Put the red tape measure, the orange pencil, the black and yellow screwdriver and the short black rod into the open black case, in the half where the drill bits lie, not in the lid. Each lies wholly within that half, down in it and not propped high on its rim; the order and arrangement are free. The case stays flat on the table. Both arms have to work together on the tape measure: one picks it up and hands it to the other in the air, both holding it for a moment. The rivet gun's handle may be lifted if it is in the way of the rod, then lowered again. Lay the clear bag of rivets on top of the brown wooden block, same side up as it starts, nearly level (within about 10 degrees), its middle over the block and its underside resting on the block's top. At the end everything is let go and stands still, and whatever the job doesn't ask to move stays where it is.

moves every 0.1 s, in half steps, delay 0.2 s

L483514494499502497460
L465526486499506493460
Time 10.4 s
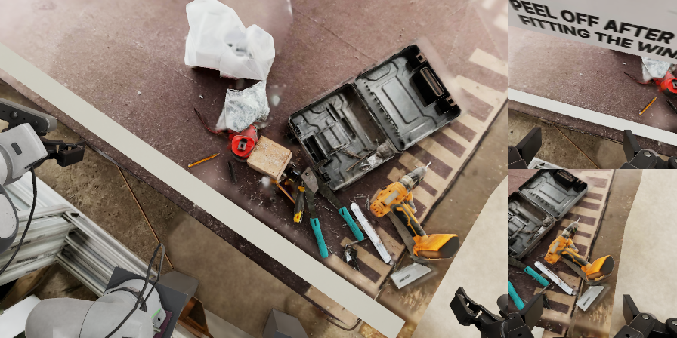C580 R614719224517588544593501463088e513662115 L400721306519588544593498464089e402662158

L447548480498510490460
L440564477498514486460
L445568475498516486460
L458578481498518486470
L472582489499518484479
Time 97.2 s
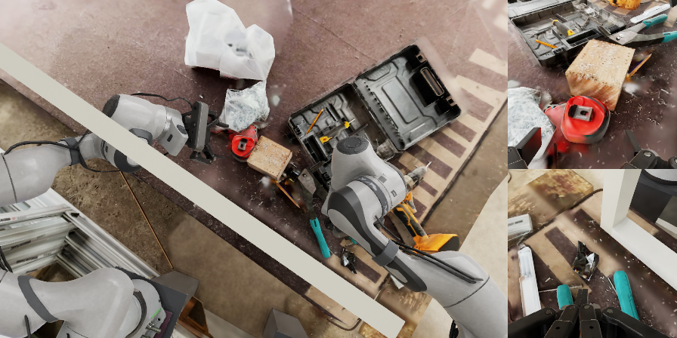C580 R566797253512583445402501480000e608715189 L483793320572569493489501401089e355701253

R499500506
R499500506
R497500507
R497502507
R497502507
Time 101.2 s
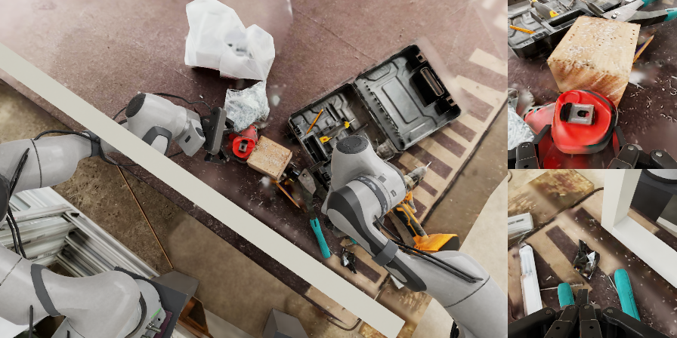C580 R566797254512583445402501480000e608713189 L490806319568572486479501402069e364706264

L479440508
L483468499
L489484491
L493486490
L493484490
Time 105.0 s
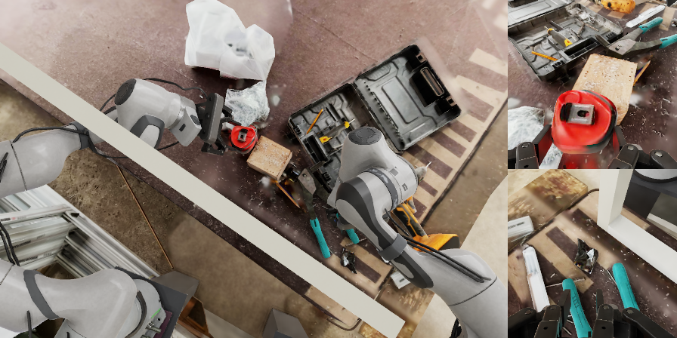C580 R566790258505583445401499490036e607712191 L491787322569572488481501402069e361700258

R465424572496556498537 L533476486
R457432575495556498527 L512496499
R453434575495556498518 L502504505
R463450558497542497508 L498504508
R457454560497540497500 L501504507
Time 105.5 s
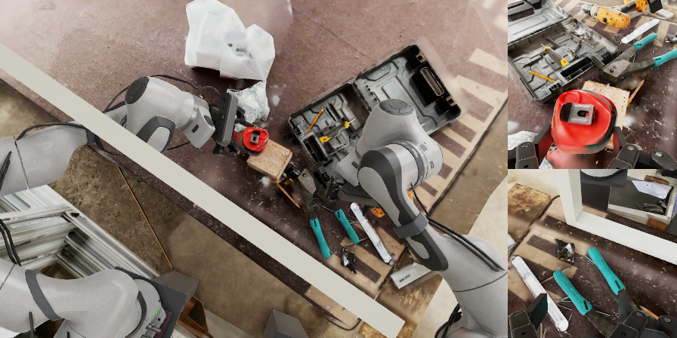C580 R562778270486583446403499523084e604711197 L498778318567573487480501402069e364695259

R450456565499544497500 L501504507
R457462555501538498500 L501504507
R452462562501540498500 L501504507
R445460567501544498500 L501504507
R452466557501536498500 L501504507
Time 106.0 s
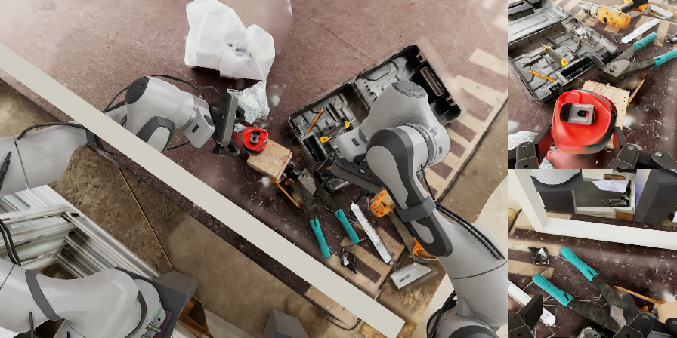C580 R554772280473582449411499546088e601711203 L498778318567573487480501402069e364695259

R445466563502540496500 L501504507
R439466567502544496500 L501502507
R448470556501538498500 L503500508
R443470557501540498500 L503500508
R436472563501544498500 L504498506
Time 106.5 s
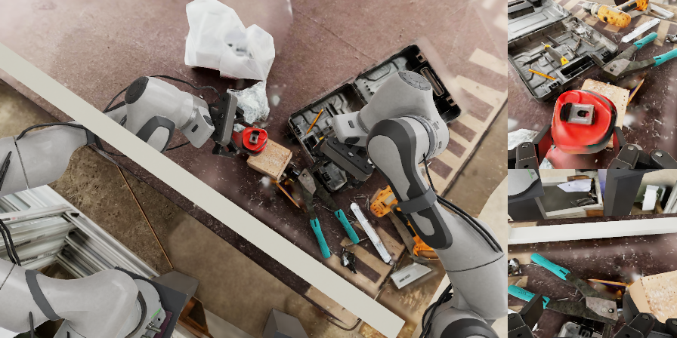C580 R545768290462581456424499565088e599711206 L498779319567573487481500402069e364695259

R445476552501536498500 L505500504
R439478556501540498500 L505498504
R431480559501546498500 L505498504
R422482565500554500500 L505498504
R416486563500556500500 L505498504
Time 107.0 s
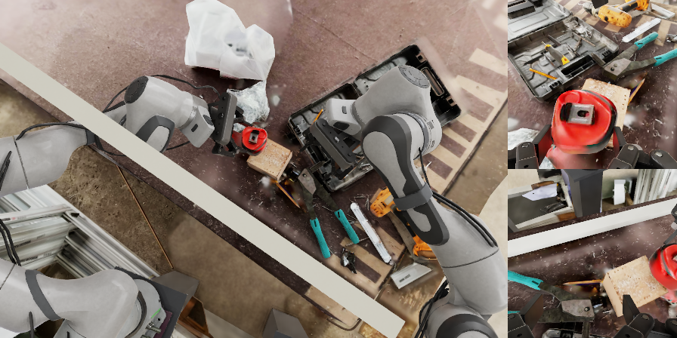C580 R536765299453581466441500581088e598711208 L498779319567573487481500402069e364695259

R417494557500556500500 L505498504
R418500550499556502500 L505498504
R423506544499556502500 L505500502
R432510537500554500500 L505500502
R452508522501542498500 L506500501
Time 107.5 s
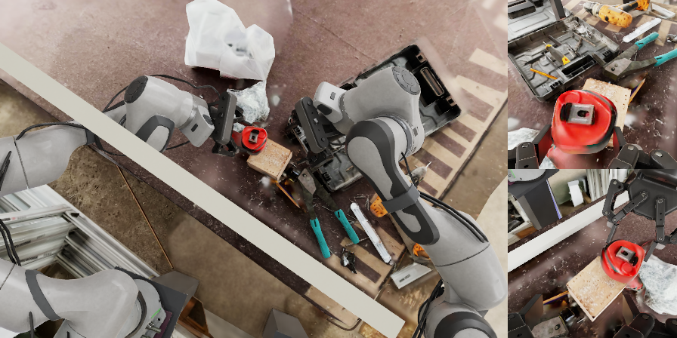C580 R523763311444581483472500596088e597711208 L498779319567573487481500402069e364695259

R464512516502540496500 L504500502
R472512514503538497500
R474514513503538497500
R480516506504532495500
R482516501504526495500
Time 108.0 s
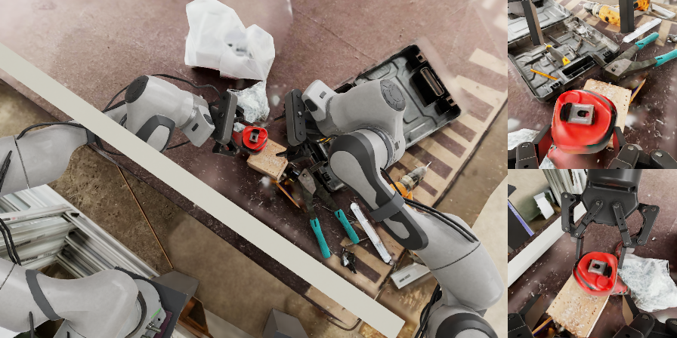C580 R514765316440580497498502600088e598712207 L498779319567573487481500402069e364695259

R485516500504522495500
R487516500505520494500
R488516501505520494500
R491514500505518494500
R494510499505514494500
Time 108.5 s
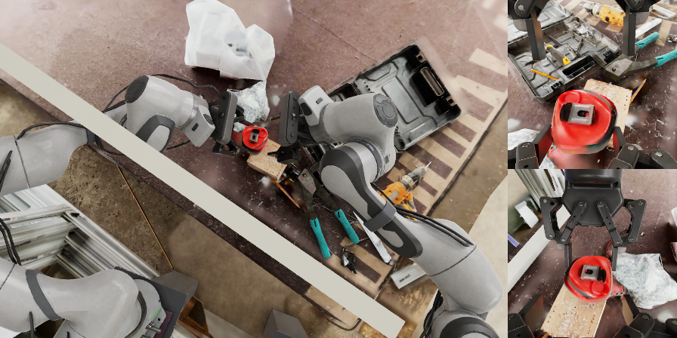C580 R510768317439579505512503599088e600712205 L498779319567573487481500402069e365695259

R499506497505510494500
R503502499505506494500
R504500500506504492500
R504500500506504492500
R503500499506504492500
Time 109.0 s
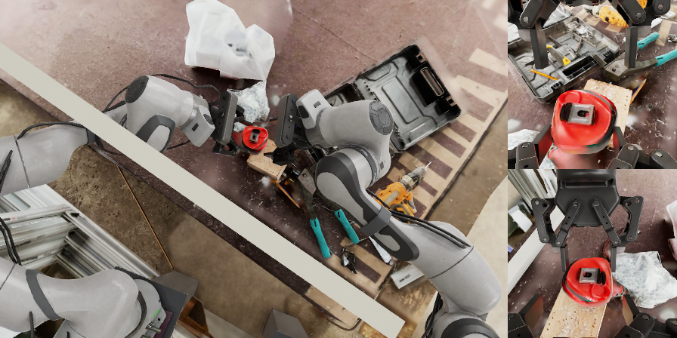C580 R509770317439579508517503598088e601713204 L498779320567573487481501402069e365695259

R503500499506504492500
R503500499505504494500
R504500500505504494500
R504500500505504494500
R502500501505504494500
R502500501505504494500
R501500498505502494500
R503500499503502493500
R503500499503502493500
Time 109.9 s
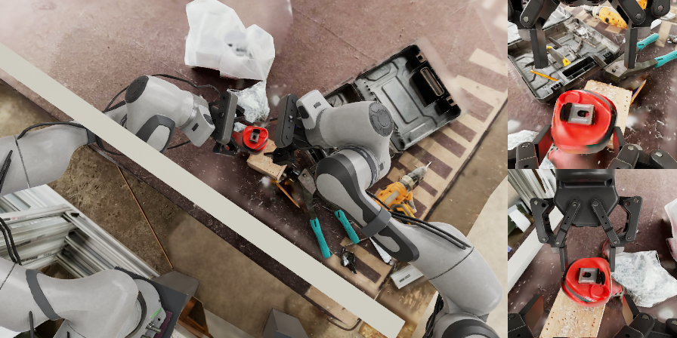C580 R509770317440579509518503598088e601712203 L498779320568572487481501402069e364695259

R504500500502502495500
R503500499502502495500
R503500499504502495500
R502502501504502495500
R492520503505504494500
R482538505505504494500
R480538504503504493500
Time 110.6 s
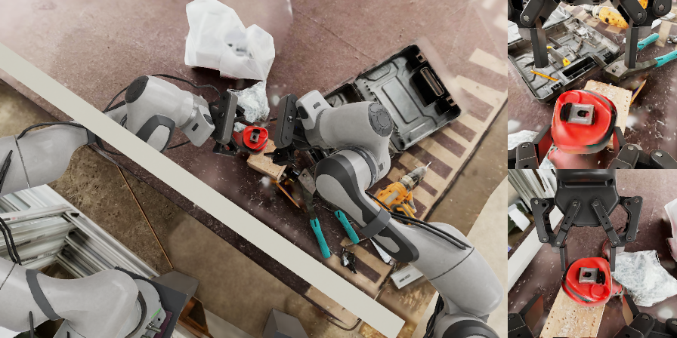C580 R509770317440580509518502598088e601712203 L498779320568572487481501402069e364695259

R476538504503502493500
R475532506505502494500
R476528509505502494500
R483520508504502495500
R485518509504502495500
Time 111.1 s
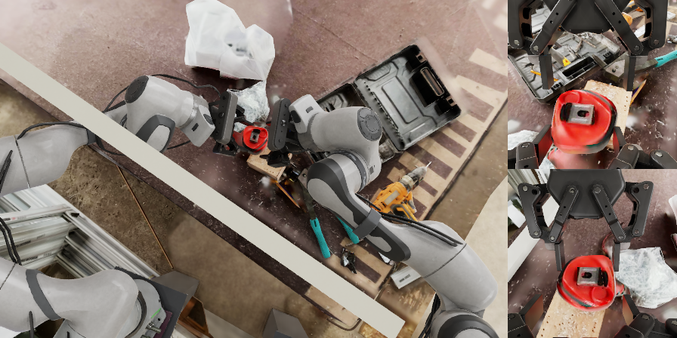C580 R506777317442581510519501598088e600713205 L498779320568572487481501402069e364695259

R487514509504502495500
R490514508504502495500
R488512508504502495500
R488512508503502497500
R488510508
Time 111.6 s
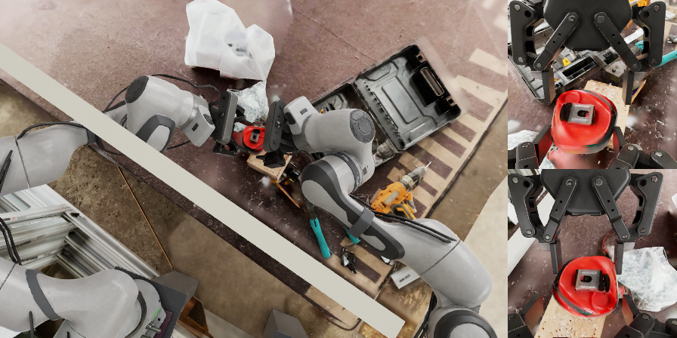C580 R505780317443581511519501598088e599713206 L498779320568572487481501402069e364695259

R490510508
R490508508505502498500
R490508508506502496500
R490506508503502497500
R489504506
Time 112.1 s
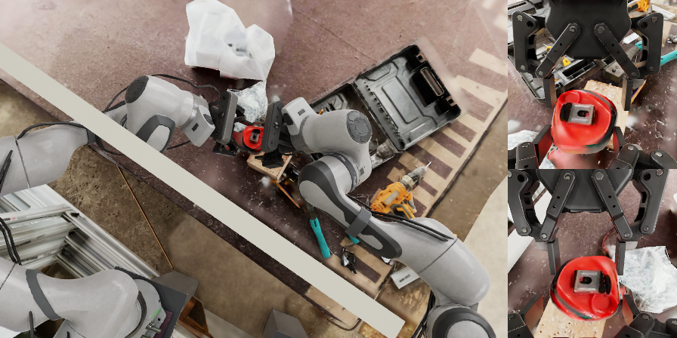C580 R504782318443582511519500598088e599714207 L498779320568572487481501402069e364695259

R490502507
R492500507
R494500508
R495500506
R495500506503502497460
R495500506503502497460
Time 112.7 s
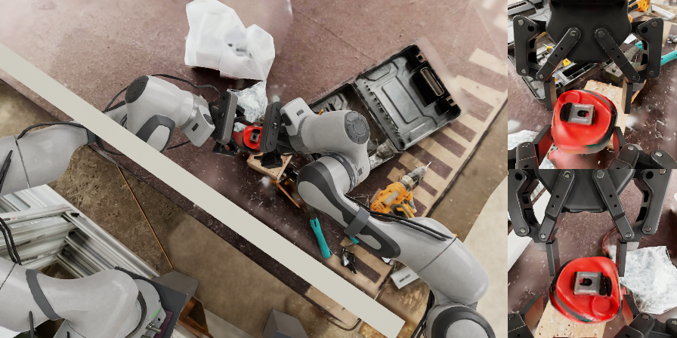C580 R503783318444582511519500598088e599714207 L498779320568572487481501402069e364695259

R496500505503502497460
R495500502503500499460
R495500502503500499460
R495500502503500499460
R495500502
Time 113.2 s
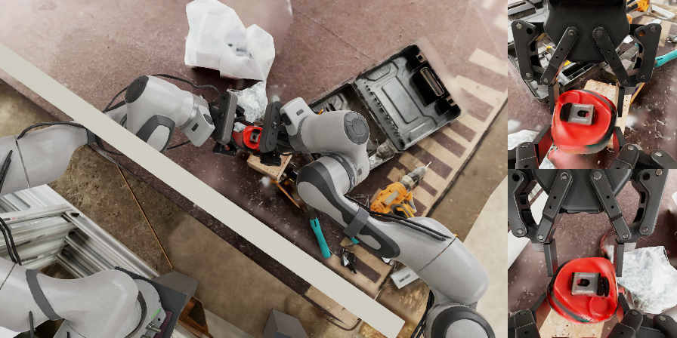C580 R503782318444582512520500598074e598714207 L498779319568572487481501402069e364695259

R495500502
R495500502
R495502502
R496502500
hold
L503500497
L503500497
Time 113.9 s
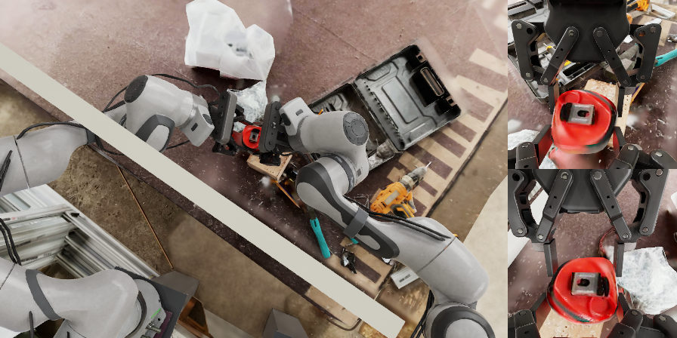C580 R503783319444582513520499598074e598714207 L498779320568572487480501402069e364695259

L503500497
L503500497
L503500497
L503498497
L503498497
L503498497
L503498497
L503498497
L503498497
L503498497500498500521
L503498497500498500521
L503498497500498500521
R501496503 L501500498500498500513
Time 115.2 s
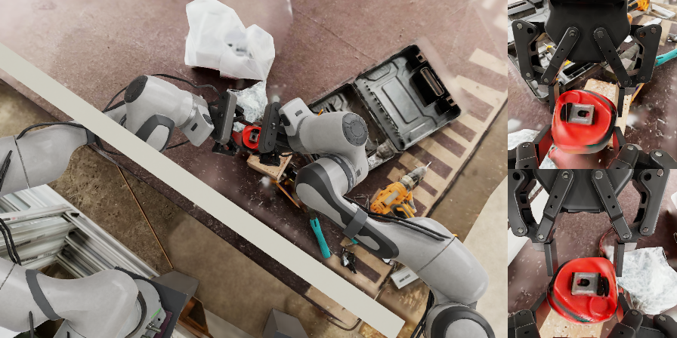C580 R503783318444582513520498598074e598714207 L498779320568572487481501402072e364695259

R510492507 L496506500
R514490508 L493508501
R515490507 L493508501
R515492507 L493508501
R515492507 L493508501
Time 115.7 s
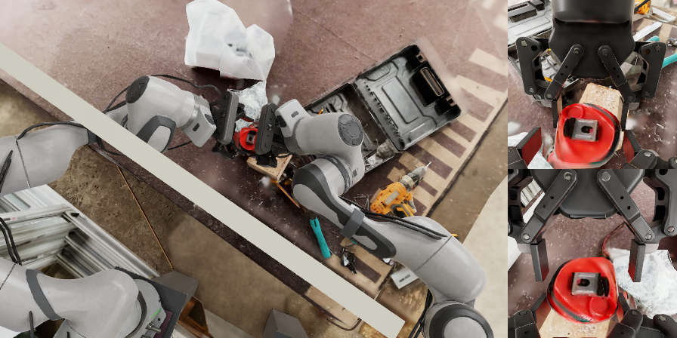C580 R501784318444582512519499598074e598714208 L499778319568572487482500402089e364695259

R515492507 L493508501
R515492507 L492508503
R515492507 L492508503
R515492507 L478490505
R513492506 L464470508
R507492503 L443448509
R502494501 L429432507
R496496498 L438442500
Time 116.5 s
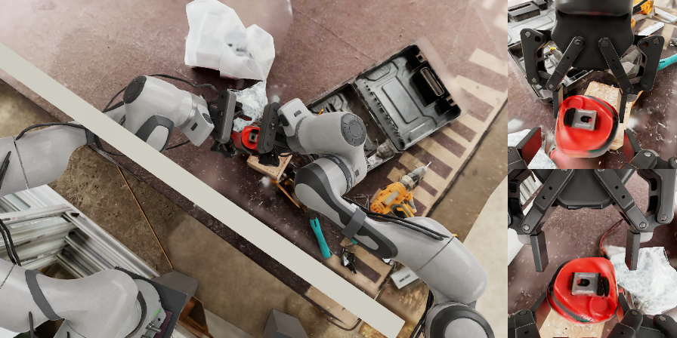C580 R503783319445582513520498598074e598713207 L497777321569572489483501401089e363695258

R513498501500504500490 L431460482492510498460
R531498505500508500490 L425478466485518495460
R539498507500510500490 L429486459482520492460
R561500517500518500490 L431496453482520487460e447558462
R574502525500526500490 L435506450481520483460e444570463
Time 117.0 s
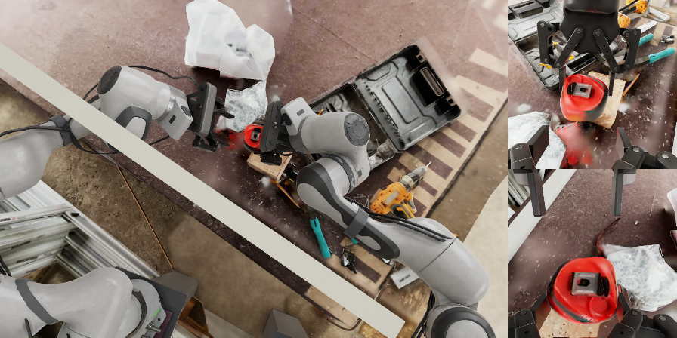C580 R505782319445582514522498598074e599713206 L485770321567573486482498402071e357694250

R579506529500528500490 L443512447481520483460
R584512534500530500490 L452518447481520480460
R584520538500530500490 L459522446479520479463
R584524543501532498490 L462524448477522478472
R559522534501522498490 L475512462482518481481
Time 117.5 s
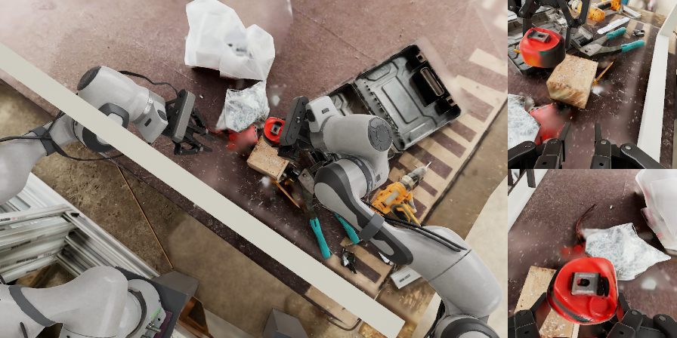C580 R519782324447582522537498593074e602713202 L472775313567570473474488404024e350700243

R559524536501522498490 L489500480490512484491
R561524539501522498490 L499488493494510489500
R573528547501526498490 L502484495496508489500
R559524536501520498490 L500484496497508492500
R562528537501522498490 L499484497497508492500
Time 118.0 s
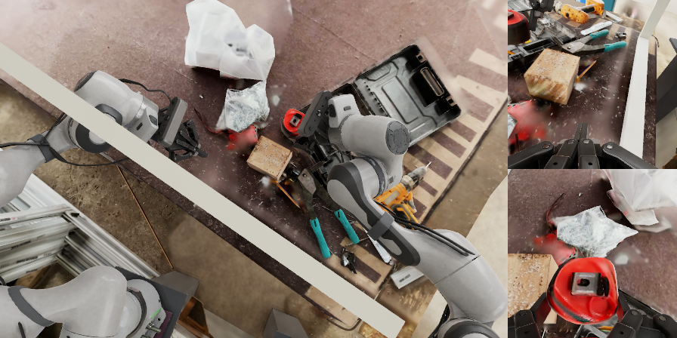C580 R532785330450581531550498586074e603713200 L468779307569564465469483407000e347706242

R565530541501524498490 L499484497497508492500
R573536547501528498490 L499484497497508492500
R555530538501520498490 L499484497497508492500
R556534541501522498490 L501484498497508492500
R556538545500524500490 L502484501497506492500
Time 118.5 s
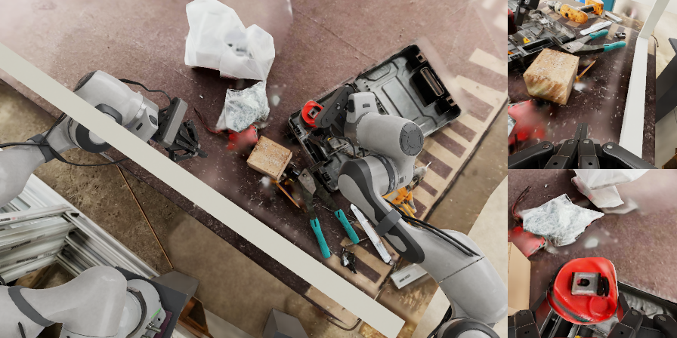C580 R545788337456581538563498578074e603714200 L468779307568564464468482407000e347706242

R559540549500526500490 L504488502498504495500
R566548552501530498490 L504490500
R566552552501532498490 L504492500
R550546545503526499490 L504492500
R544546538502524501490 L504492500
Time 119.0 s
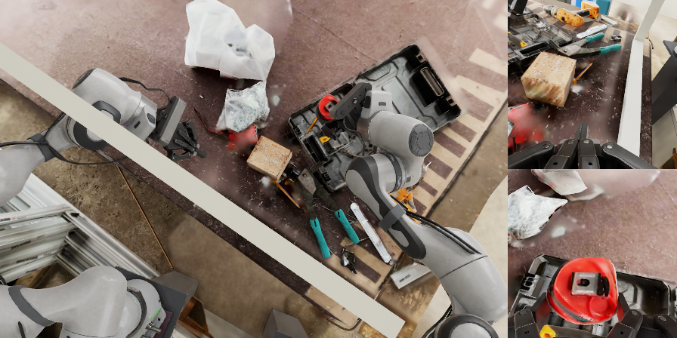C580 R557793343462581544574498567074e603715201 L467778307569562462466482408000e347707242

R537544535502524501490 L504492500
R531540529502520501490 L502492501
R524540524502518501490 L502494501
R519538522502516501490 L502496501
R513534519500512500490
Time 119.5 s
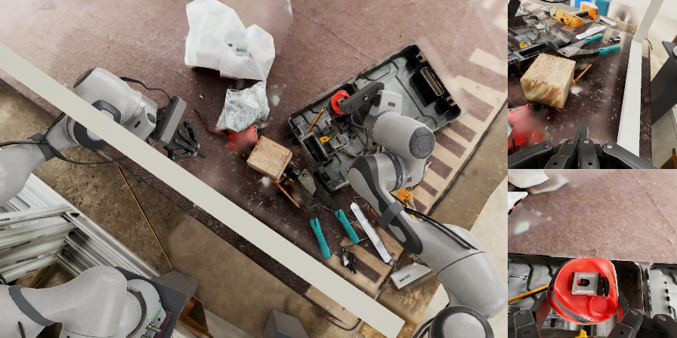C580 R566799348469581549583498556074e602717203 L468778307569561462465482408000e347707242

R510532516500508500490
R509530515502506501490
R507528514
R506528511
R504530511
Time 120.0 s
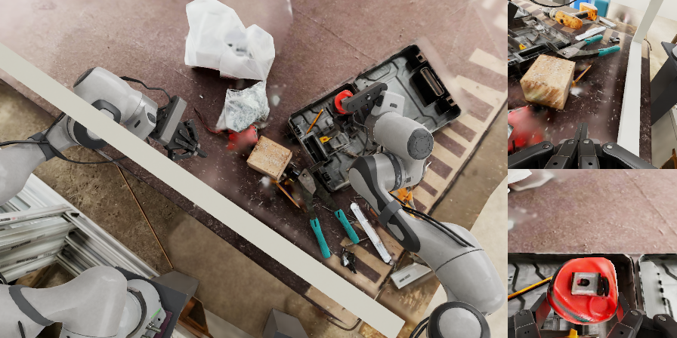C580 R569802349472582551586498551074e601718205 L468777307569561461465482408000e347707243

R502528510
R500528509
R500526509
R498526508
R498524508
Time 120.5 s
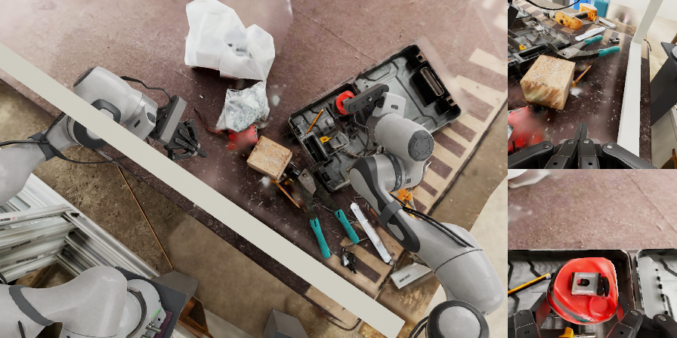C580 R570804349472581551587498550074e601719205 L468777307569561461465482408000e347707243

R498522508
R498520510
R498518510
R496516509
R497512507
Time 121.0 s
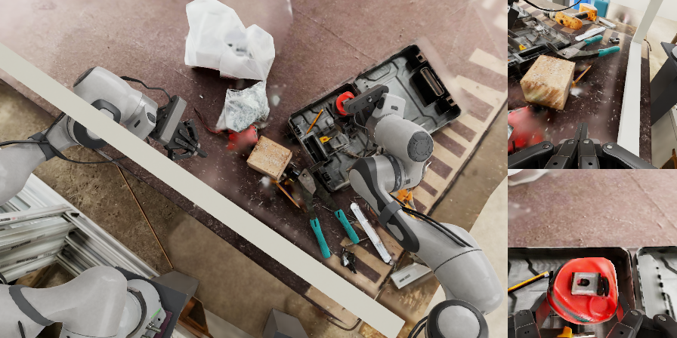C580 R570806349472581551587498550074e601720205 L468777307569561461465482408000e347707243

R499510506
R499510506
R499510506
R498510505
R498510505
R498510505
R498510505
R498510505
R498510505
R498508504
R501504503
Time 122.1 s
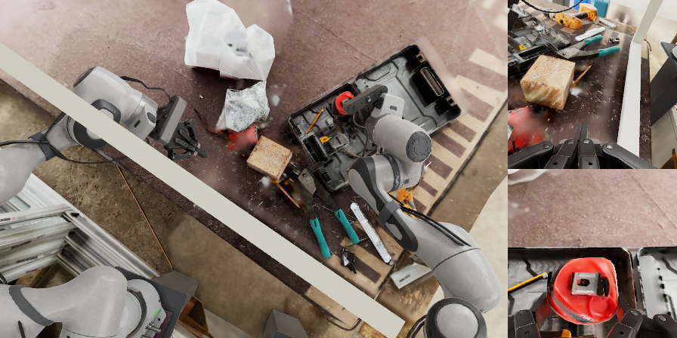C580 R570807350472581552587498550074e601721205 L468777307569561461465482408000e347707243

hold
hold
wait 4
R498500499 L487502518506502501500
R497504497 L474502537512504503500
R497506497 L478520563523508508500
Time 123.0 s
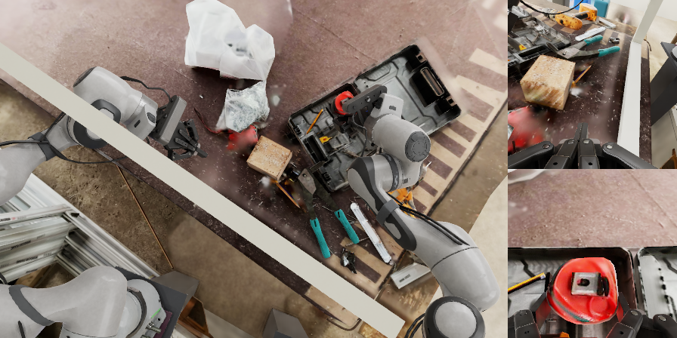C580 R570808350472581552587498549074e601722206 L468777307569561461464482408000e347707243

R497508497 L484538578531512514500
R495510496 L493544569530512516500
R495508498 L515558564530512516500
R496506498 L527570561532512517500
R496504498 L537582563536512517500
